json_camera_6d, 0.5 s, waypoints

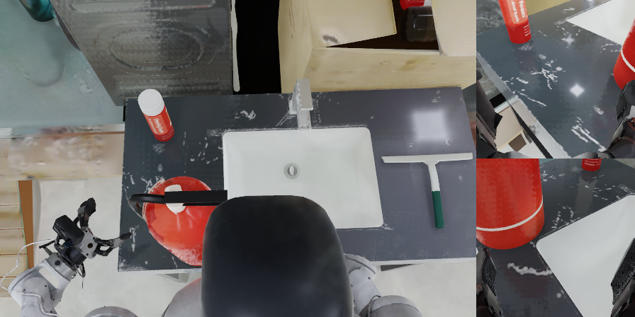R 60 175 1063, -84 -44 31, 52 -82 26, 114. L -312 142 1068, 65 -70 31, 76 62 -20, 116. Camera 1163, 0 -32 -95
{"right": {"position": [0.060, 0.175, 1.063], "rotation": [-0.140, -0.382, -0.913, 0.517, -0.815, 0.261], "gripper": 0.114}, "left": {"position": [-0.312, 0.142, 1.068], "rotation": [0.051, -0.367, -0.929, 0.762, 0.615, -0.201], "gripper": 0.116}}

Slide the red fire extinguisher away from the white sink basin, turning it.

{"right": {"position": [-0.019, 0.235, 1.065], "rotation": [-0.093, -0.369, -0.925, 0.467, -0.837, 0.287], "gripper": 0.114}, "left": {"position": [-0.310, 0.180, 1.083], "rotation": [0.034, -0.354, -0.935, 0.710, 0.667, -0.227], "gripper": 0.116}}
